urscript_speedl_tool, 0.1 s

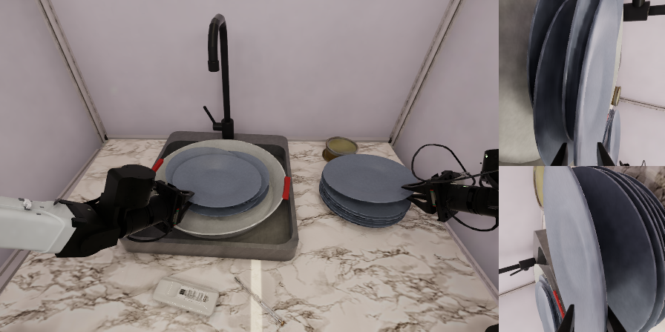R 408 444 438, -42 56 71, 30 83 -47, 23. L -142 451 414, 45 48 75, 25 -88 41, 23. Camera 563, 1 64 77, 100 -2 0

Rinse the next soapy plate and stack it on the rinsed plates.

speedl(in_tool([-0.006, 0.058, -0.076, -0.04, -0.06, -0.01]), a=5) # right
rq_move(189) # right
speedl(in_tool([0.000, 0.000, 0.000, 0.00, 0.00, 0.00]), a=5) # left
rq_move(190) # left
